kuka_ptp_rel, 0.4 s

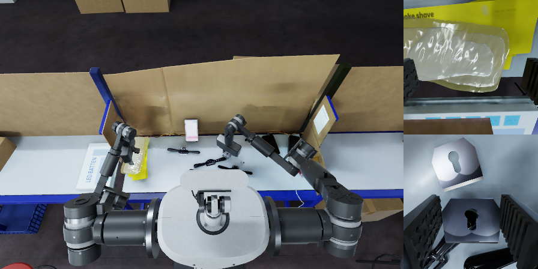R joints -42 86 37 -71 33 99 84, 525 -125 48, 9 -5 -99, -60 -80 -2, 43. L joints 49 79 -65 -91 -29 124 60, 474 426 114, -2 1 -100, -100 1 2, 80. Camera -171 21 1281, 56 1 -83, -1 -100 -2

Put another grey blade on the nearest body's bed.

R: PTP_REL {A1 -2.69, A2 10.90, A3 -11.52, A4 -6.26, A5 -12.78, A6 9.13, A7 5.93}
R: GRIP(38.5)
